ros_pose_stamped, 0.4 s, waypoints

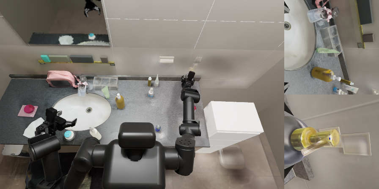R 708 -422 111, 83 -30 -47, -34 -94 -1, 72. L 255 426 298, 75 -31 -58, -39 -92 -1, 107. Camera -96 -19 1235, 48 0 -87, 3 -100 2
right_pose: {position: {x: 0.7078, y: -0.4216, z: 0.1107}, orientation: {x: 0.843, y: -0.151, z: 0.508, w: 0.087}}
right_gripper: {position: 0.0720}
left_pose: {position: {x: 0.2552, y: 0.4264, z: 0.2981}, orientation: {x: 0.870, y: -0.177, z: 0.451, w: 0.089}}
left_gripper: {position: 0.1066}

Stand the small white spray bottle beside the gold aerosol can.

right_pose: {position: {x: 0.6926, y: -0.4171, z: 0.1207}, orientation: {x: 0.844, y: -0.148, z: 0.507, w: 0.091}}
right_gripper: {position: 0.0825}
